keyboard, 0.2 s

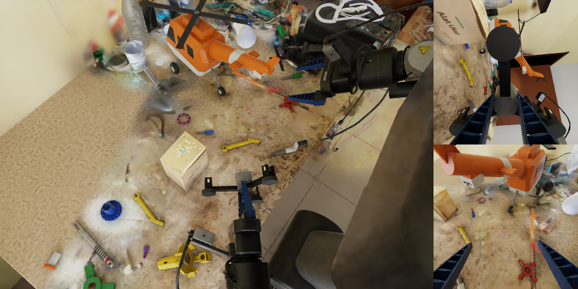R 220 559 500, -79 54 29, 34 -2 94, 101. L 59 584 204, -5 -2 100, 7 -100 -2, 34. Camera 733, 0 88 48, 100 0 0

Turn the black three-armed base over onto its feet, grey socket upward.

L> a1 f2 w2 k2 q1 l3 x34
